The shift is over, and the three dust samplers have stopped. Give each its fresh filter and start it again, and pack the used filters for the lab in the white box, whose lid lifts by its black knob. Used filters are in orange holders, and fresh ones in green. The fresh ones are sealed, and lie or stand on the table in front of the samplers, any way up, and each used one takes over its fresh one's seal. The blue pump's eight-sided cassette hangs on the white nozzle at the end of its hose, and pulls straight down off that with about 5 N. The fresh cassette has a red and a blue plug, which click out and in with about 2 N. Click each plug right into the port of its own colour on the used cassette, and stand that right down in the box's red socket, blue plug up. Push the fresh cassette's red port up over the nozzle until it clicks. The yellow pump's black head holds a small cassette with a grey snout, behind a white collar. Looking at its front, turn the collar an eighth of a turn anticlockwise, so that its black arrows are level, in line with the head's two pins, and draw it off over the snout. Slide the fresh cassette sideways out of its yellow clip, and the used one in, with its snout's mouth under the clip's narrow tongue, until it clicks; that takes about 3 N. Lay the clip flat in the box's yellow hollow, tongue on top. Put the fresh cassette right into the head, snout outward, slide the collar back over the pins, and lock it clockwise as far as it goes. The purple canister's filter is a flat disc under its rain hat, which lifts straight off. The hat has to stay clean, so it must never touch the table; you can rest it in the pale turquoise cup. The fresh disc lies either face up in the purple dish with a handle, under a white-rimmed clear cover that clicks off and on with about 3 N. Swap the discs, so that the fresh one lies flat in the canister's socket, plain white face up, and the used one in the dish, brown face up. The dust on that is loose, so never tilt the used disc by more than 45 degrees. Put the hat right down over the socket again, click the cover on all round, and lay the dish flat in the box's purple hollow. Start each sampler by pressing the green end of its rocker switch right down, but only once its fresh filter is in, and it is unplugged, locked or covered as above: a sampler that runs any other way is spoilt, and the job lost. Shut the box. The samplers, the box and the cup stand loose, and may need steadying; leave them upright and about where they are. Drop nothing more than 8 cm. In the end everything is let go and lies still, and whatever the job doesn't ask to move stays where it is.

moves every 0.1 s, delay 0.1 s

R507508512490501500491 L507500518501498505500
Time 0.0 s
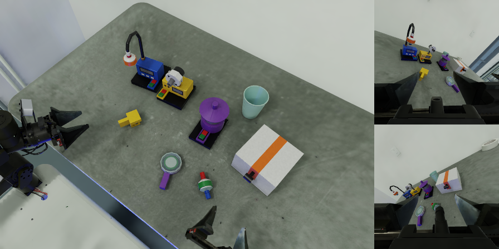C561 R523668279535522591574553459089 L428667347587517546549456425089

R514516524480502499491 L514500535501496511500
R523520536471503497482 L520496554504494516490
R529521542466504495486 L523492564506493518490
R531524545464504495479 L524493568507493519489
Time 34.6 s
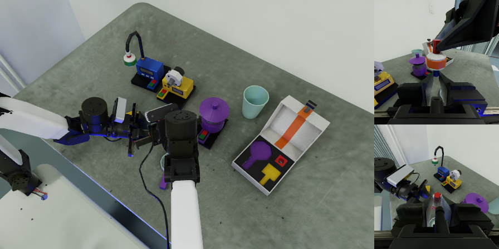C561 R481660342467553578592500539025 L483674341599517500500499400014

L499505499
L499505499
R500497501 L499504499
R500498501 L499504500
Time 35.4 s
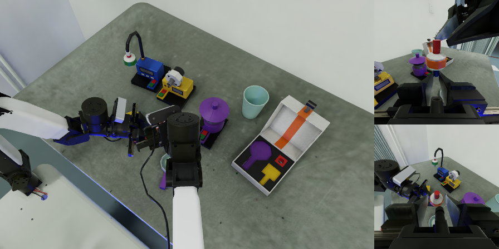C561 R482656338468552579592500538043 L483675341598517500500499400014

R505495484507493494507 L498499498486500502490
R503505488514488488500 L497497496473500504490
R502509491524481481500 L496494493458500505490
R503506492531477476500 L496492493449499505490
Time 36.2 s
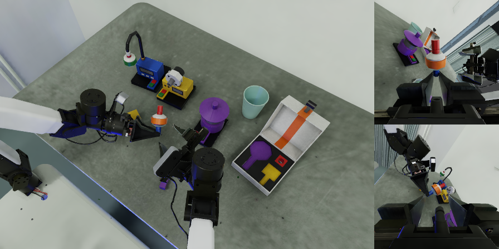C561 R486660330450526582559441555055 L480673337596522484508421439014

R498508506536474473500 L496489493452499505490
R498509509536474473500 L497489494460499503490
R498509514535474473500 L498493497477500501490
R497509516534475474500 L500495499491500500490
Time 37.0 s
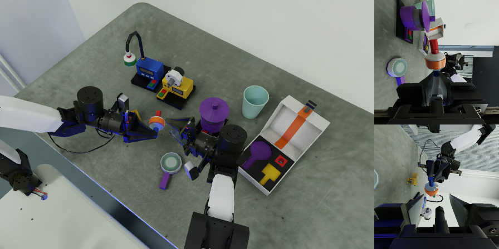C561 R486666340417511555486401498061 L479670334595516474515401497014

R499504498 L500497501
R500503499 L500498500
R500503499
R500503499
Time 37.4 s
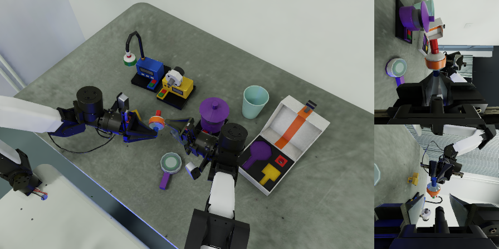C561 R485667340416511553484401495061 L479669334595515474515401497014

R500503499
R500503499
R500502499
hold
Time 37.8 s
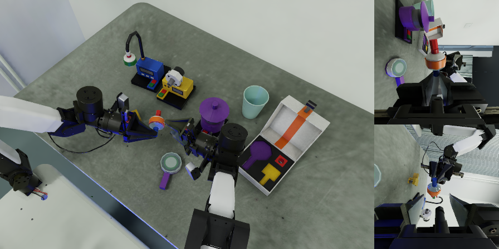C561 R485667339416511553485401496061 L479669334595515474515401497014

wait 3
R492503505496499501500
R484506509493499502500
R481507511493500502500
R482506512494500501500
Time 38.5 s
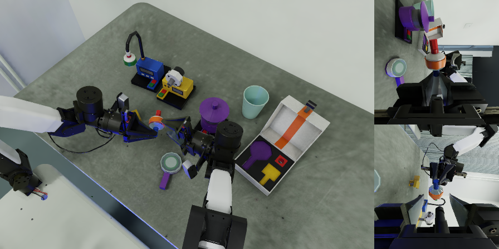C561 R482669341415513551487401503061 L479669334595515474515401496014

R485503513497501500500
R485502511
R491500507
R497498505
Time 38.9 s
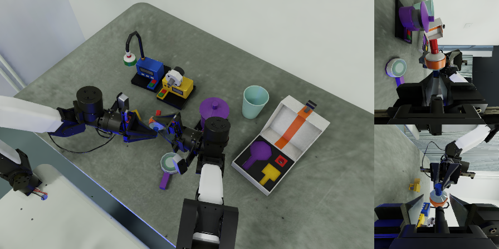C561 R475671344414515550488401508061 L479669334595515474515401496014

R501497504501501499470
R501498503501501499470
R501499502501501499482
R501500502501501500490
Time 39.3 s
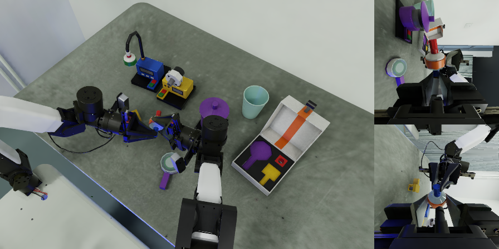C561 R475671345414514550488401508042 L479670334595515474515401497014

R501500502501501500490
R500500501501501500490
hold
hold
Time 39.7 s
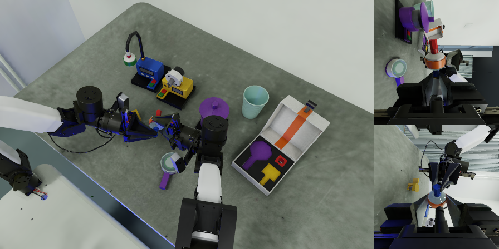C561 R475670345415514550488401506042 L479669334596515474515401496014

hold
hold
L500500500500501500514
L500500500500501500513
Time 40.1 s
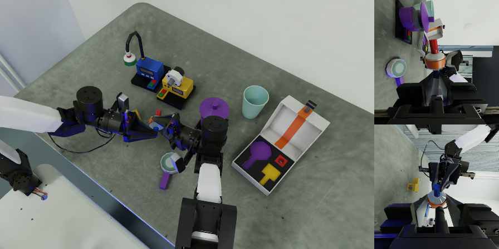C561 R475671345415514551488401506042 L479669334595515474514401496015

L500500500500500500509
hold
R499498499 L500502501
L500502501
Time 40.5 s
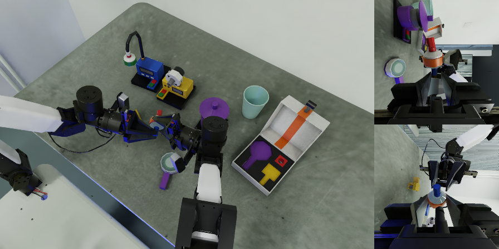C561 R476671346416514552488401507042 L479669334595514473514401496025

L489500503
L479499506
L474498506
L473499505
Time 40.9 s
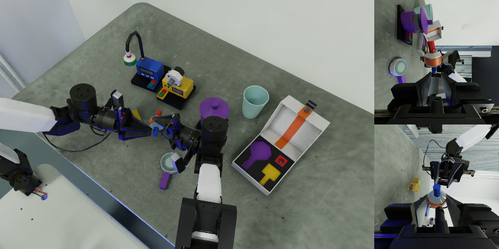C561 R475671345415514551488401507042 L474668336596514475513401496025

R517501498497508508490 L483508519507498509500
R535502496493517517490 L494518533515494516500
R557501495490528526490 L498528550524489525492
R568498495489534533490 L497534561530486529492
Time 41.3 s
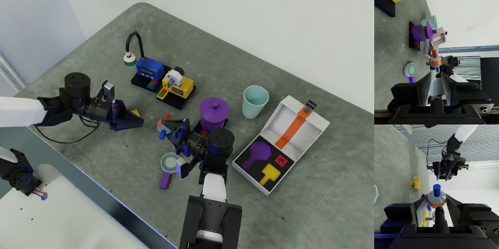C561 R484673343422507562503401515042 L469670346594528483525405484024

R573498494489537536490 L495537566532485532490
R574499494488537537490 L494536567533486533494
R575502493488537538490 L493533567533486532493
R576506492488538538490 L493531568533485532500
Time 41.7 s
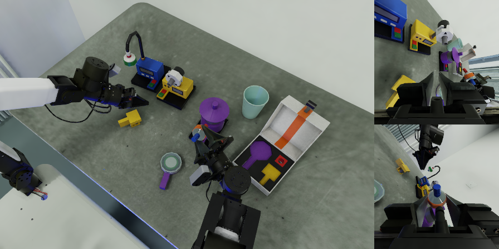C561 R510675340458494591552416518042 L468682371576562519563435459012

R577510491488539537490 L494529565532485530500
R577511489488538536490 L494525564531485529500
R576515488488538536490 L495518554526488524493
R575519487487538536490 L496513545522490520493
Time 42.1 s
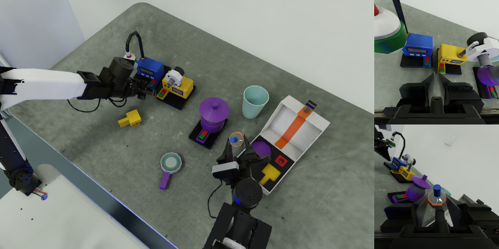C561 R539679337507503600587452495042 L467693395544570556587482455004

R574521487487537535490 L498506525513494511500
R573522486487537535490 L498501510505497504500
R561521486489532530490 L500498503
R549518487491526525490 L501500501
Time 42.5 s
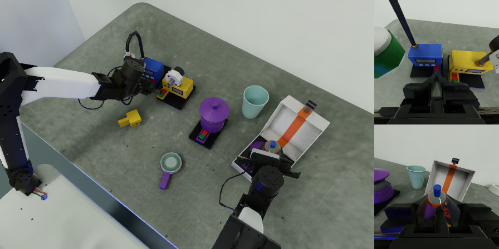C561 R569688332547535581588492453042 L467696403531566569591500459000

R527510492495515513490
R510506495497507505490
R503501497
R503496500
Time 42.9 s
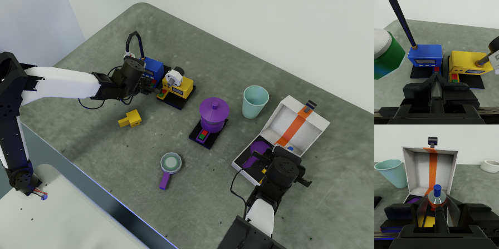C561 R575692330551546573582500443042 L467696404531565569591500459000

R503495501
R503494500501501497490
R502495500
R502497500
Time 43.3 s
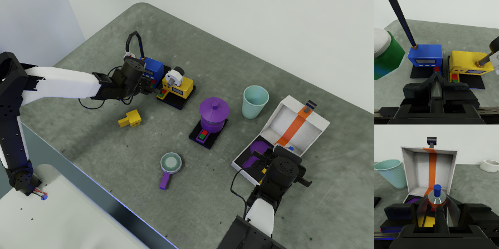C561 R575691330552545573581500442042 L467696404531565569591501459000

R501498500
hold
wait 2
R497505501494499493490 L501508499
R495510503488499486490 L501516499
